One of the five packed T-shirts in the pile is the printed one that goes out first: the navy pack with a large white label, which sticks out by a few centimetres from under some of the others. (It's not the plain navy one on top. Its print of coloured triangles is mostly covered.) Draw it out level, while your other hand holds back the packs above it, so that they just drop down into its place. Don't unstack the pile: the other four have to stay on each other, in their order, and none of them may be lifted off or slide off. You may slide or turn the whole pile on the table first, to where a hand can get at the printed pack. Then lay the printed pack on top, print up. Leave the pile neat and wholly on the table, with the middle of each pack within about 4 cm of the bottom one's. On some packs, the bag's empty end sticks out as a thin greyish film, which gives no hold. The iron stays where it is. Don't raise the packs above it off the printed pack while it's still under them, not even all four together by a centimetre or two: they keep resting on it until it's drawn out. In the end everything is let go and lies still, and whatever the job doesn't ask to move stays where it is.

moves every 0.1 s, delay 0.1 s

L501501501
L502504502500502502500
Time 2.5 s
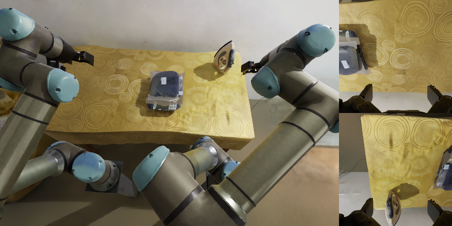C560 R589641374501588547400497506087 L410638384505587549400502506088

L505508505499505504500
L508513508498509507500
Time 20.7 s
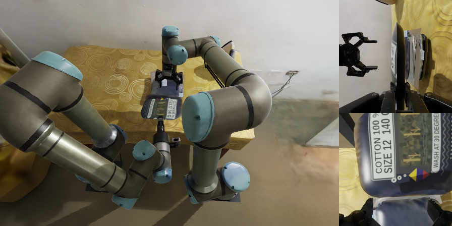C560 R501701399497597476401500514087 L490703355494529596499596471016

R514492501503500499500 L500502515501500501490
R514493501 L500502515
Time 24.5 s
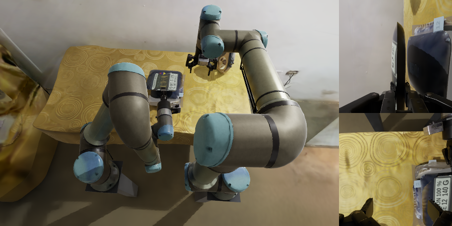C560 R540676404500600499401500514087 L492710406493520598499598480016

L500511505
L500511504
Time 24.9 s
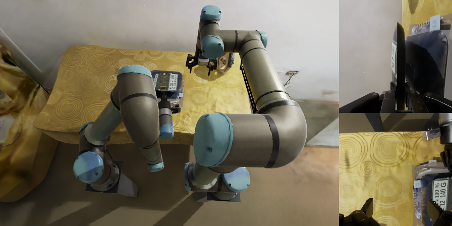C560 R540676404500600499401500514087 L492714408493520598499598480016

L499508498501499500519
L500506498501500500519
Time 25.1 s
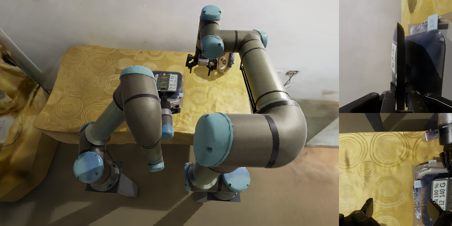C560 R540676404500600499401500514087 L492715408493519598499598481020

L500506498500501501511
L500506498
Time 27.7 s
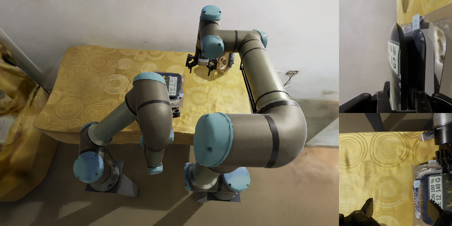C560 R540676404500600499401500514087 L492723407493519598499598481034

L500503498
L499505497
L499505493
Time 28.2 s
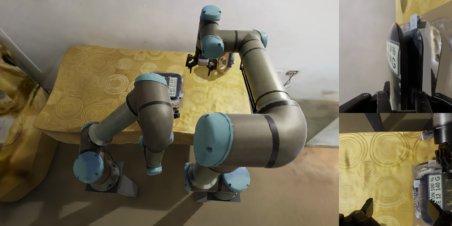C560 R540676404500600499401500514087 L491724405493519598499598481034

L500500486
L499497484
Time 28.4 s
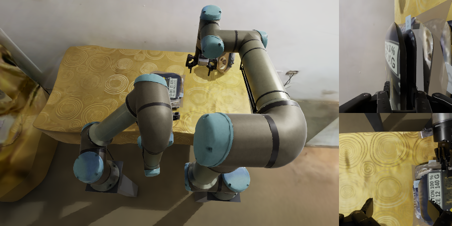C560 R540676404500600499401500514087 L491725403493519598498598481034

L500497484
L500497489
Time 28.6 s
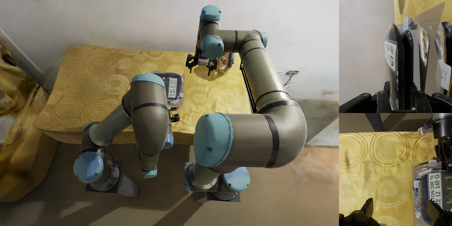C560 R540676404500600499401500514087 L491725400493519598498598481034

L500495491
L500492490
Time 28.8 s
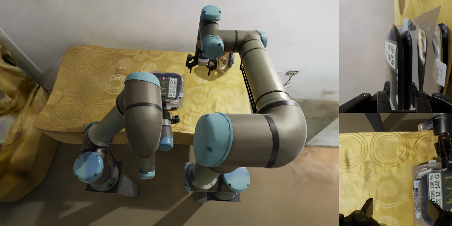C560 R540676404500600499401500514087 L491724398493519598498598481034

L500489488
L500487490500500499540
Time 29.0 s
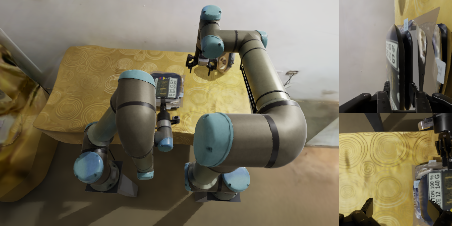C560 R540676404500600499401500514087 L491723396493519598498598481034

L500486492500500499540
L500484493500500499540
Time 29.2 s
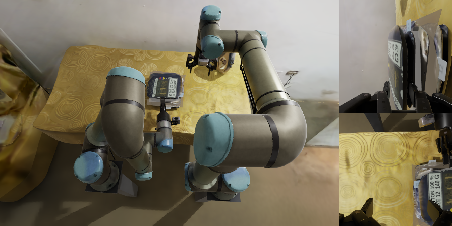C560 R540676404500600499401500514087 L491721395493519598499598481041

L500487495500500500540
L500487495500500500529
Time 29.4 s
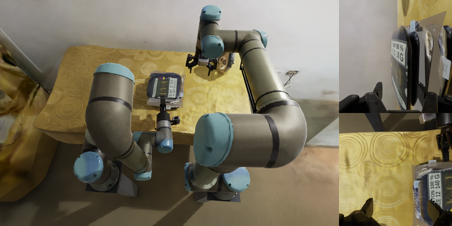C560 R540676404500600499401500514087 L491718393493519598499598481066

L501486495500500500516
L501483494
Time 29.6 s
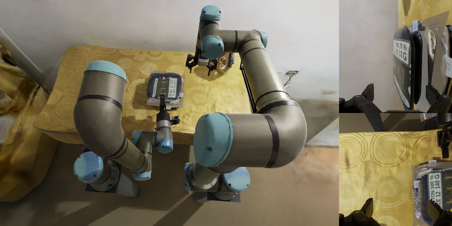C560 R540676404500600499401500514087 L491716393493519598499598481086

L501486495
L500486495
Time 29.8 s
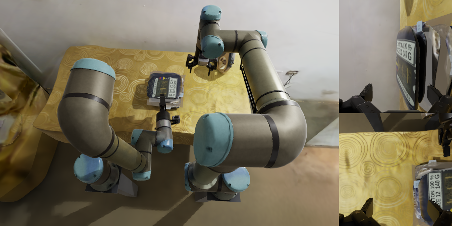C560 R540676404500600499401500514087 L491713392493519598499598481088

L501486495
L501483494
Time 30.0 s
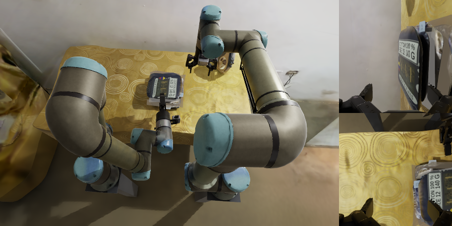C560 R540676404500600499401500514087 L490710391493519598499598481088

L501486495
L501491497
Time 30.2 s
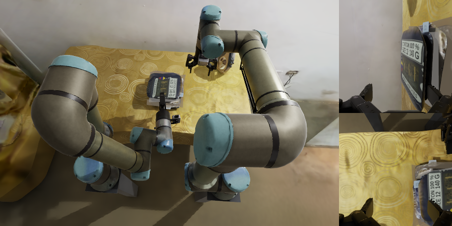C560 R540676404500600499401500514087 L491708390493519598499598481088

L501497499
hold
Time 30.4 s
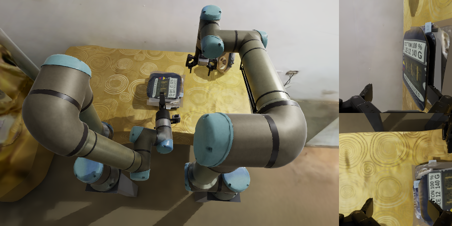C560 R540676404500600499401500514087 L491706389493519598499598481088

hold
hold
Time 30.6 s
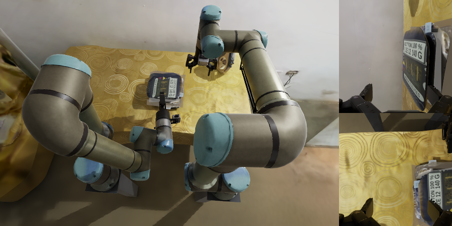C560 R540676404500600499401500514087 L491706389493519598499598481088

hold
hold
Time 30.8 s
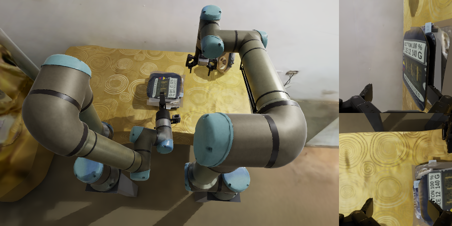C560 R540676404500600499401500514087 L491706389493519598499598481088

hold
hold
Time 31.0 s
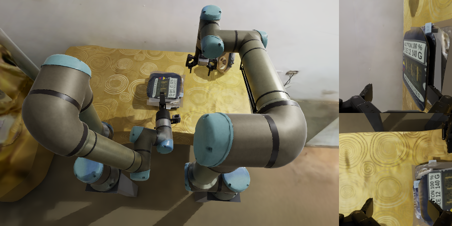C560 R540676404500600499401500514087 L491706389493519598499598481088

hold
hold
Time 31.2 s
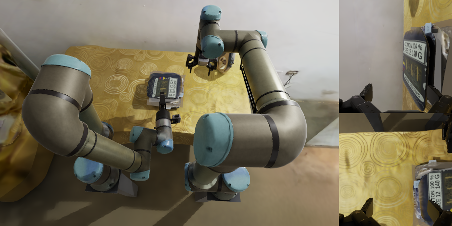C560 R540676404500600499401500514087 L491706389493519598499598481088

hold
hold
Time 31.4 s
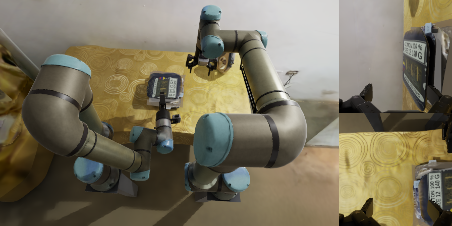C560 R540676404500600499401500514087 L491706389493519598499598481088

hold
hold
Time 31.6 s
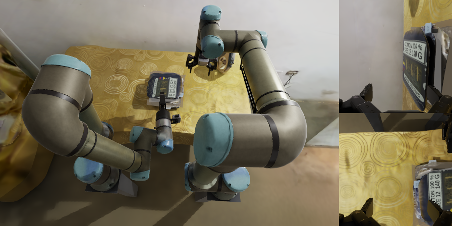C560 R540676404500600499401500514087 L491706389493519598499598481088

done
